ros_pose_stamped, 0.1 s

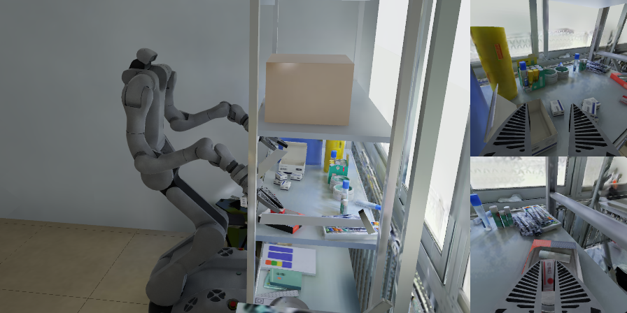R 345 -359 54, 76 -35 -54, -42 -91 0, 21. L 359 163 137, 76 -51 -41, -56 -83 0, 78. Base. Camera 307 -1879 828, -8 94 -34, 100 9 0
right_pose: {position: {x: 0.3452, y: -0.3592, z: 0.0542}, orientation: {x: 0.857, y: -0.187, z: 0.469, w: 0.105}}
right_gripper: {position: 0.0213}
left_pose: {position: {x: 0.3589, y: 0.1635, z: 0.1369}, orientation: {x: 0.803, y: -0.246, z: 0.519, w: 0.158}}
left_gripper: {position: 0.0781}
base: {forward: 0.0000, left: 0.0000, turn_left: 0.000}

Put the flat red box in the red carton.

right_pose: {position: {x: 0.3463, y: -0.3601, z: 0.0468}, orientation: {x: 0.855, y: -0.189, z: 0.471, w: 0.105}}
right_gripper: {position: 0.0000}
left_pose: {position: {x: 0.3590, y: 0.1634, z: 0.1369}, orientation: {x: 0.803, y: -0.246, z: 0.519, w: 0.157}}
left_gripper: {position: 0.0798}
base: {forward: -0.0002, left: -0.0001, turn_left: 0.000}
